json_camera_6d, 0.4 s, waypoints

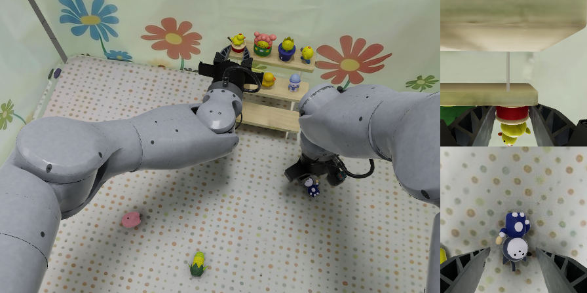R 204 73 843, 5 51 86, -87 44 -21, 45. L 41 -231 851, 22 -78 58, -97 -20 10, 31. Camera 819, 0 -43 -90
{"right": {"position": [0.204, 0.073, 0.843], "rotation": [0.483, 0.738, -0.471, -0.874, 0.438, -0.210], "gripper": 0.045}, "left": {"position": [0.041, -0.231, 0.851], "rotation": [-0.036, 0.587, 0.809, -0.975, -0.199, 0.101], "gripper": 0.031}}

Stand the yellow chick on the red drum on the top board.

{"right": {"position": [0.204, 0.080, 0.850], "rotation": [0.483, 0.731, -0.483, -0.874, 0.435, -0.217], "gripper": 0.007}, "left": {"position": [0.042, -0.230, 0.852], "rotation": [-0.035, 0.586, 0.810, -0.975, -0.199, 0.102], "gripper": 0.042}}
